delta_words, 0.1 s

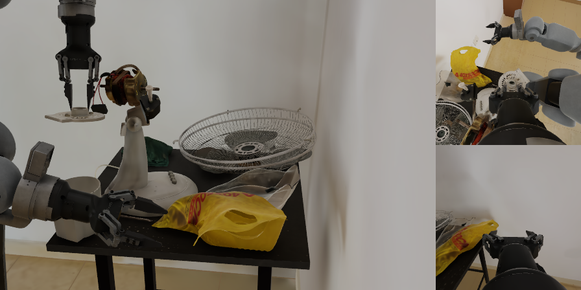R -90 436 704, 96 28 0, 0 -1 -100, 102. L -297 313 992, -2 96 -27, -99 -6 -14, 33. Camera 618, 0 38 93, 100 0 0

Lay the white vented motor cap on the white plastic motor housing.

L left 7 down 30 near 7 tipaway 2 ccw 1 tipright 1 close 33
